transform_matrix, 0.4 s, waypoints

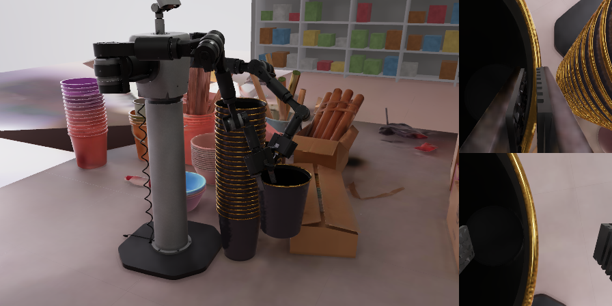R 574 -196 565, 40 -12 -91, -29 -96 0, 79. L 532 6 568, -38 -43 -82, -75 66 0, 7. Camera 953 -1671 1252, -33 88 -34, 94 35 0
right matrix: 0.869 -0.292 0.398 0.574 -0.264 -0.956 -0.125 -0.196 0.417 0.003 -0.909 0.565; gripper: 0.079
left matrix: -0.544 -0.750 -0.377 0.532 -0.617 0.661 -0.426 0.006 0.569 0.001 -0.822 0.568; gripper: 0.007

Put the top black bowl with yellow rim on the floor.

right gripper: 0.021
left matrix: -0.544 -0.750 -0.377 0.532 -0.617 0.662 -0.426 0.006 0.569 0.000 -0.822 0.568; gripper: 0.000
